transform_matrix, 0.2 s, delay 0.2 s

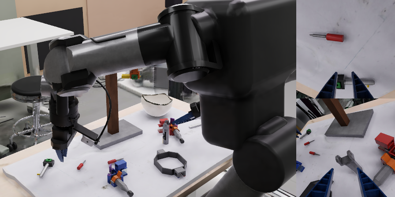R 313 -145 94, 68 55 -49, 33 -82 -46, 39. L 467 258 57, 18 -6 -98, -55 82 -15, 23. Camera -554 884 768, 65 -65 -40, -71 -70 0
right matrix: 0.656 0.334 0.677 0.313 -0.146 -0.824 0.548 -0.145 0.741 -0.458 -0.491 0.094; gripper: 0.039
left matrix: -0.818 -0.548 0.178 0.467 -0.565 0.823 -0.061 0.258 -0.113 -0.150 -0.982 0.057; gripper: 0.023

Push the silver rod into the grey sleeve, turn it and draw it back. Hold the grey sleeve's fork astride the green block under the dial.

right matrix: 0.436 0.451 0.779 0.305 -0.055 -0.851 0.523 -0.148 0.898 -0.271 -0.346 0.079; gripper: 0.040
left matrix: -0.939 -0.285 0.195 0.477 -0.294 0.956 -0.020 0.263 -0.181 -0.076 -0.981 0.059
